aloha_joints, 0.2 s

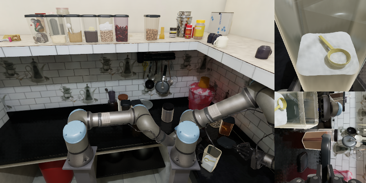R joints -22 -43 103 -79 -57 102, 132 -720 210, 80 55 -25, 23 12 97, 12. L joints 15 4 42 -172 -139 47, 158 -554 27, -65 -56 -52, -66 75 0, 84. Camera -644 -30 1058, 88 0 -47, 0 -100 0
[0.260, 0.078, 0.738, -3.005, -2.419, 0.816, 0.96, -0.389, -0.745, 1.789, -1.375, -0.990, 1.774, 0.14]

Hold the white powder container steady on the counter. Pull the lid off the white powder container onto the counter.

[0.260, 0.078, 0.738, -3.005, -2.419, 0.816, 0.83, -0.393, -0.745, 1.799, -1.396, -0.988, 1.781, 0.00]
